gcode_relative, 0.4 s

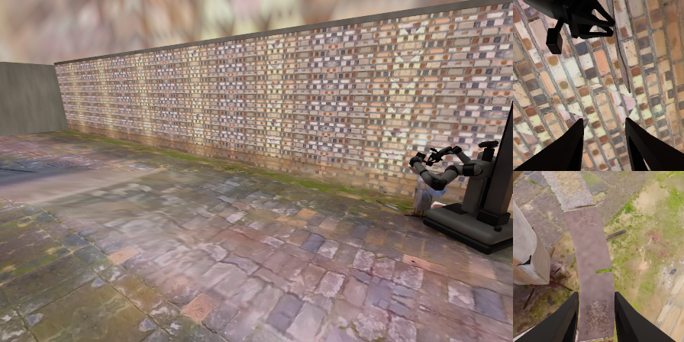R 520 -112 474, 30 67 -68, 94 -32 9, 29. L 444 133 554, 48 -86 -16, 18 28 -94, 35. Base. Camera -1045 2277 1124, 89 -35 -30, -37 -93 0

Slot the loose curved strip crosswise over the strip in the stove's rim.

T1 G91 G1 X-3.2 Y14.7 Z19.3 A0.8 B-1.4 C4.5 S0.0
T2 G91 G1 X-1.0 Y-1.4 Z-0.7 A0.3 B0.0 C0.6 S36.2
